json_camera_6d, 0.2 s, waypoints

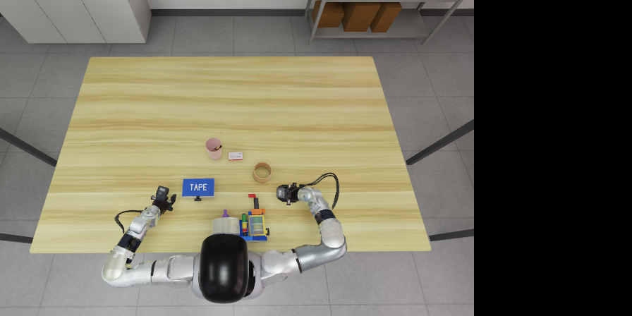R 174 142 1000, -50 7 86, -7 99 -12, 35. L -272 148 992, 17 -35 92, -97 -23 9, 37. Camera 1101, 0 -40 -92
{"right": {"position": [0.174, 0.142, 1.000], "rotation": [0.862, 0.119, 0.493, -0.071, 0.991, -0.116], "gripper": 0.035}, "left": {"position": [-0.272, 0.148, 0.992], "rotation": [-0.181, 0.908, 0.377, -0.968, -0.232, 0.092], "gripper": 0.037}}

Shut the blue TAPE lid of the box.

{"done": true}
